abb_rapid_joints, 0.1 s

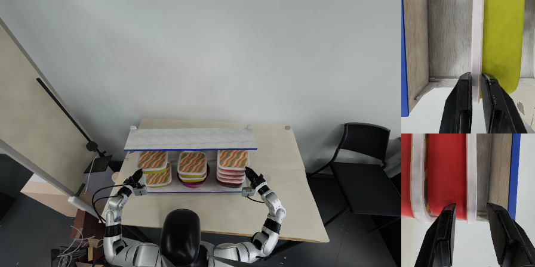R joints -28 -58 -27 22 -24 -54 33, 350 -261 257, 86 52 1, -5 5 100, 29. L joints -11 57 27 -7 18 -23 -30, 348 252 236, 93 -34 -11, -12 0 -99, 9. Camera -78 -62 1016, 65 3 -76, 2 -100 -1
T_ROB_R: MoveAbsJ [-27.5,-58.2,-26.9,22.0,-23.7,-53.9,33.0], vmax, fine, tool0;
T_ROB_R: g_MoveTo 29.3;
T_ROB_L: MoveAbsJ [-11.3,57.4,27.4,-7.1,17.9,-23.1,-30.2], vmax, fine, tool0;
T_ROB_L: g_MoveTo 9.0;

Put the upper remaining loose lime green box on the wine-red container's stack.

T_ROB_R: g_MoveTo 29.5;
T_ROB_L: MoveAbsJ [-12.8,59.1,28.7,-7.7,15.5,-21.5,-32.2], vmax, fine, tool0;
T_ROB_L: g_MoveTo 0.0;
